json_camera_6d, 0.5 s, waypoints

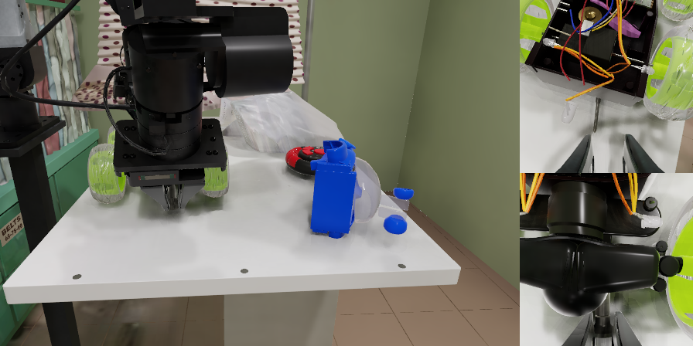R -99 28 412, -15 67 72, 97 -5 25, 14. L -176 -75 591, 23 91 -35, -88 5 -47, 21. Camera 195, 3 -93 -36
{"right": {"position": [-0.099, 0.028, 0.412], "rotation": [-0.208, -0.737, 0.643, 0.966, -0.054, 0.251], "gripper": 0.014}, "left": {"position": [-0.176, -0.075, 0.591], "rotation": [0.406, -0.417, -0.813, -0.883, 0.049, -0.466], "gripper": 0.021}}

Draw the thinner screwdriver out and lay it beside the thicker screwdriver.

{"right": {"position": [-0.099, 0.028, 0.412], "rotation": [-0.207, -0.737, 0.643, 0.967, -0.053, 0.250], "gripper": 0.000}, "left": {"position": [-0.170, -0.072, 0.590], "rotation": [0.318, -0.416, -0.852, -0.914, 0.106, -0.392], "gripper": 0.020}}
